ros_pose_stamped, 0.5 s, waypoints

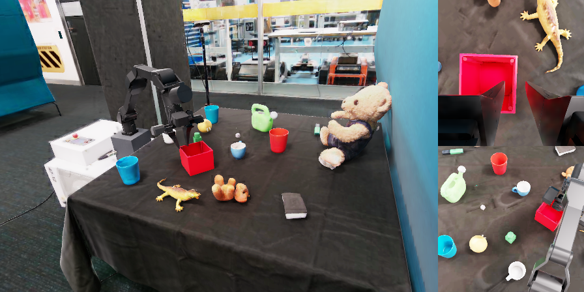R 483 -212 112, 25 -16 -95, -60 -80 -2, 30. Camera 1005 -913 536, -42 79 -46, 90 44 -7
pose: {position: {x: 0.4833, y: -0.2125, z: 0.1122}, orientation: {x: 0.938, y: -0.312, z: 0.149, w: 0.038}}
gripper: {position: 0.0295}

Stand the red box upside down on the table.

pose: {position: {x: 0.4788, y: -0.2089, z: 0.1051}, orientation: {x: 0.937, y: -0.321, z: 0.128, w: 0.046}}
gripper: {position: 0.0300}
